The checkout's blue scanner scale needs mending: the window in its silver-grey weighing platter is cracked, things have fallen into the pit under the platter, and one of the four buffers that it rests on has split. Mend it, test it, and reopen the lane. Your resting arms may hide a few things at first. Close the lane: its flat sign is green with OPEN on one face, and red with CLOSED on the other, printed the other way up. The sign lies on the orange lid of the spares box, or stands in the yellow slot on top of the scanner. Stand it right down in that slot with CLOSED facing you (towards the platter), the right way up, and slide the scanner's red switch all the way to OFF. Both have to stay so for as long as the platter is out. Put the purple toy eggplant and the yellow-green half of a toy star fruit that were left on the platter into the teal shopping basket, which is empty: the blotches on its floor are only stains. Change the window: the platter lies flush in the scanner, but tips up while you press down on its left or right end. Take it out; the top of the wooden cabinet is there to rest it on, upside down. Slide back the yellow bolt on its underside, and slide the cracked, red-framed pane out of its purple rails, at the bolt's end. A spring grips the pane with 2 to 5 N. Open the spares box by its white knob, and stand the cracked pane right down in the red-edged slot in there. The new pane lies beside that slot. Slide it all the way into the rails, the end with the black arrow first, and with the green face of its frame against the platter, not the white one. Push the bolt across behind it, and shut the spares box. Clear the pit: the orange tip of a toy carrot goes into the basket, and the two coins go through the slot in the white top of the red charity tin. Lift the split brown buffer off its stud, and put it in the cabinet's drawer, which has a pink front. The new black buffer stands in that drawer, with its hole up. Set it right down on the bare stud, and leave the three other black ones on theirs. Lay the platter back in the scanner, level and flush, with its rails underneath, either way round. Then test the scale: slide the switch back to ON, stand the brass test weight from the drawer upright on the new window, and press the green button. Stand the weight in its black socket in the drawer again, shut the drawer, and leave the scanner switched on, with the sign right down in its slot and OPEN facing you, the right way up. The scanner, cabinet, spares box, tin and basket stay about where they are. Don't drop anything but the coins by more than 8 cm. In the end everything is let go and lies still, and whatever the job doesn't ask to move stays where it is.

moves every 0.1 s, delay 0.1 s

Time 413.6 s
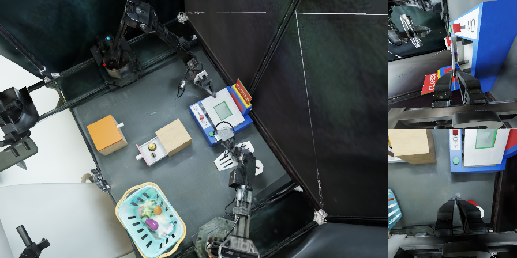C573 R528759303483594529588501548000 L524773370550520415499598522004

L495507497499501503497
L497507498498500504497
L499505499498500505497
L500506499497499505497
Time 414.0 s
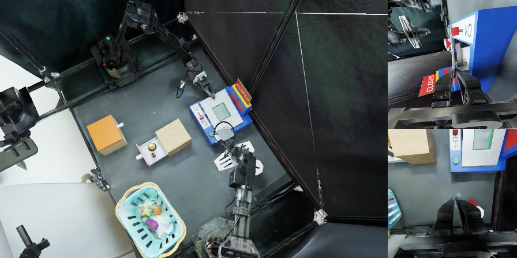C573 R528759303483594529588501548000 L523775369549520415496598521004

L501506499498499505497
L502506500498500503497
L503504499
L504503500
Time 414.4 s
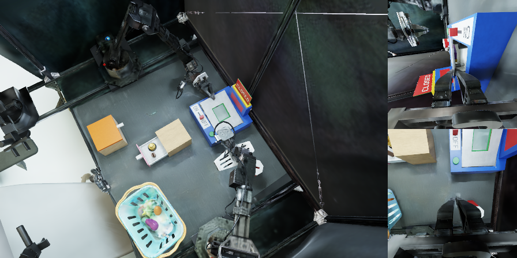C573 R528759303483594529588501548000 L523777369548521415491598519004

L504501500
L503500500
L503499501
L503499501
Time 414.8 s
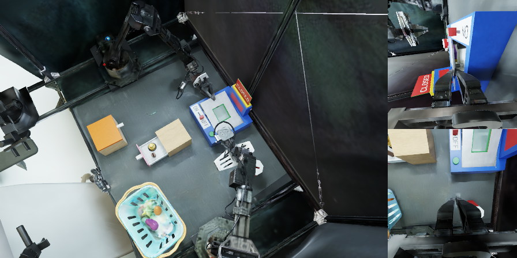C573 R528759303483594529588501548000 L523778369548520415491598518004

L503499501
L503499501
L502499501
L502500501
hold
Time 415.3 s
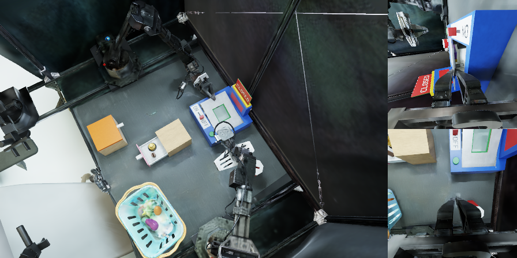C573 R528759303483594529588501548000 L523778369548520415491598518004

L501499501
hold
hold
L501499501500499500514
L500500501500499500506
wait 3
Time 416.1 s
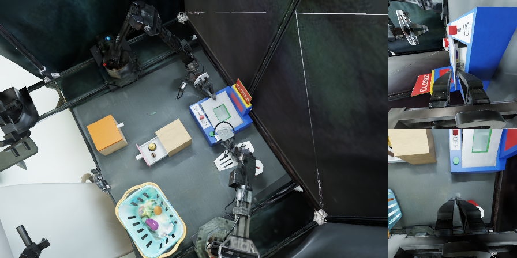C573 R528759303483594529588501548000 L524778369548520415491598518009

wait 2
R498496504 L498499501
R495492509 L497500502
R490490521 L496499504
R485490531 L495497507
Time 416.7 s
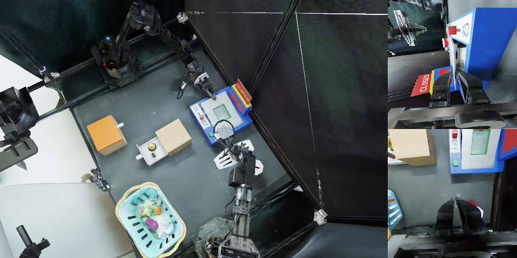C573 R527757306483594530588501548000 L523778369548520415491598518009

R486493527 L496497507
R485499529 L496496509
R485503533 L495496509
R485505534 L496496509
